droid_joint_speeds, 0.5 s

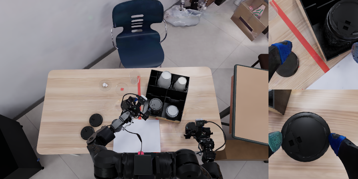R joints -30 41 12 87 39 13 -28, 218 -322 82, 57 5 -82, 7 -100 -1, 75. L joints -31 -22 56 81 -36 5 37, 358 -12 135, 55 -46 -70, -66 -75 -2, 93. Camera -20 46 1293, 38 0 -92, -1 -100 0

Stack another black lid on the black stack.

[0.14, 0.00, -0.10, 0.36, 0.00, -0.24, -0.34, 0.35, 0.21, -0.44, -0.13, 0.17, -0.14, -0.14, -0.17, 0.00]
